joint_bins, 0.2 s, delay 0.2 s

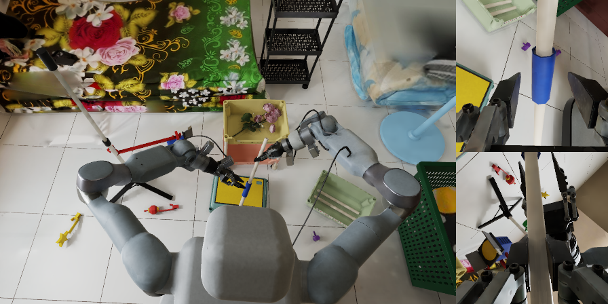R joints 32 44 -83 76 -99 34 68, 467 -73 473, -25 81 -53, -76 17 63, 15. L joints -16 -43 78 -90 -85 24 46, 390 -25 382, -22 -84 -50, -79 -14 59, 46. Camera -48 40 1535, 45 1 -89, 6 -100 2

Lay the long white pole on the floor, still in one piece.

128 128 128 128 128 128 128 0 126 130 128 128 128 129 131 117
